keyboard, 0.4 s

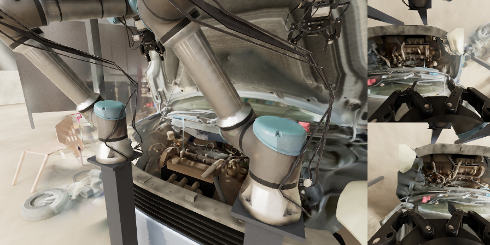R 465 -81 706, 24 88 41, -88 1 48, 88. L -156 -71 1053, 24 89 39, -86 1 50, 88. Camera 346, 0 26 97, 100 0 0

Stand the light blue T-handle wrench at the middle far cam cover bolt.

L> d28 f31 w24
